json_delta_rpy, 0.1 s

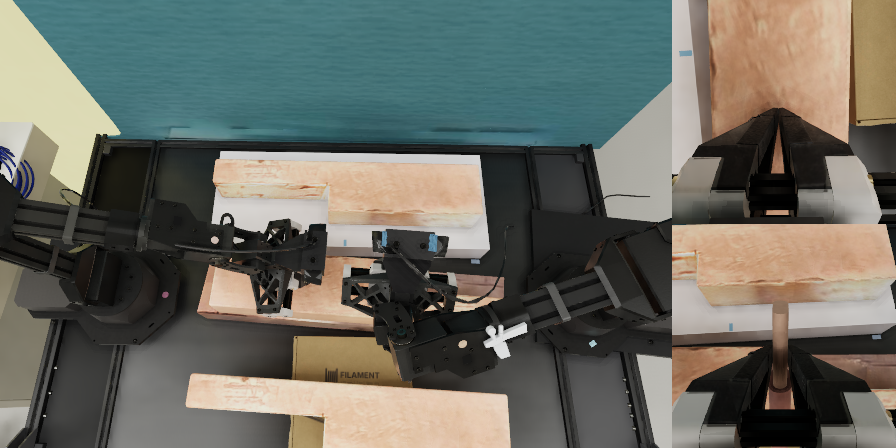R 9 -55 262, 73 -6 -68, -7 -100 2, 10. L 0 86 160, -3 -49 -87, -100 5 0, 0. Camera -182 29 915, 35 1 -94, 2 -100 0

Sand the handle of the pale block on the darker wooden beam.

{"right": {"position": {"x": 0.4, "y": -15.5, "z": -0.7}, "grip": 0.00}, "left": {"rotation": {"roll": 0.0, "pitch": 0.0, "yaw": 0.2}}}
